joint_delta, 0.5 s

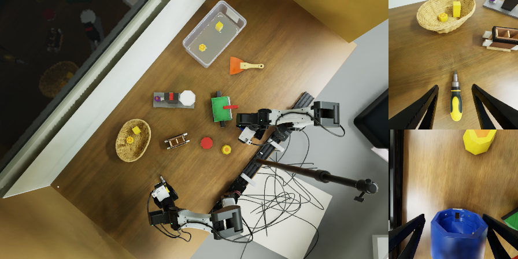R joints 38 80 37 -40 -15 -59, 146 -73 47, -8 28 -96, 99 15 -4, 92. L joints 46 93 52 -28 39 59, 305 415 104, 65 -24 -72, -35 -94 0, 54. Camera 314 157 1424, 4 -5 -100, -77 -64 0

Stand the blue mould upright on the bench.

R638635633368726657501 L500500500500500500501
